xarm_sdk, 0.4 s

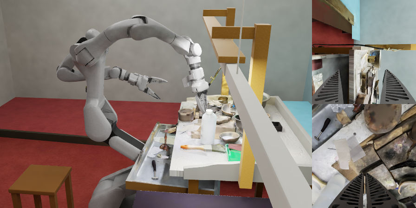R 626 -129 302, 25 -18 -95, 59 81 0, 4. L 369 255 294, 94 -2 -34, 34 0 94, 119. Camera 515 -1769 938, -9 94 -34, 100 9 0
right.set_servo_cartesian([625.7, -128.6, 301.8, -179.8, 17.9, 144.0])
right.set_gripper_position(30)
left.set_servo_cartesian([369.3, 254.9, 293.6, 110.1, 0.6, 89.2])
left.set_gripper_position(842)

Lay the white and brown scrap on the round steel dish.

right.set_servo_cartesian([620.7, -56.5, 305.9, -180.3, 18.9, 167.1])
right.set_gripper_position(11)
